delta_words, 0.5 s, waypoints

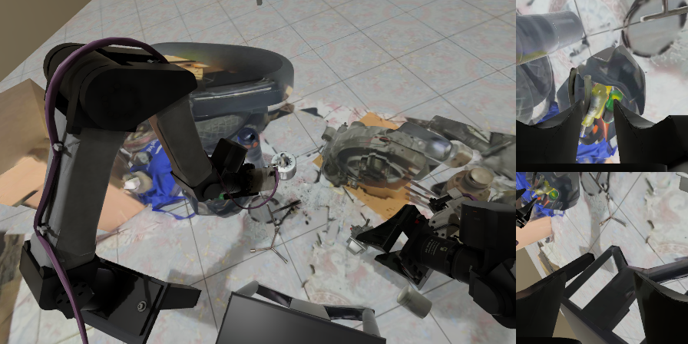R 168 536 99, -48 71 51, 57 70 -43, 76. L -151 617 311, 26 87 42, 8 41 -91, 34. Camera 821, -13 86 49, 99 15 0

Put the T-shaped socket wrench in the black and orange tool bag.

R tipaway 0 close 1 L right 101 down 124 near 25 tipnear 23 ccw 13 tipright 10 open 1
